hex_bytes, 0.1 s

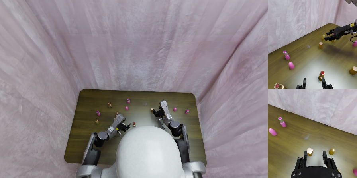R 174 1091 445, -31 58 76, 92 -1 39, 45. L -58 1082 338, 57 58 59, 72 0 -69, 45. Camera 1185, 0 87 50, 100 0 0

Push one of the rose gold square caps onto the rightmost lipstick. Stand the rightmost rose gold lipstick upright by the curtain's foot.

7F07DE81D80180380B5E97EB8388277E080880C5EC
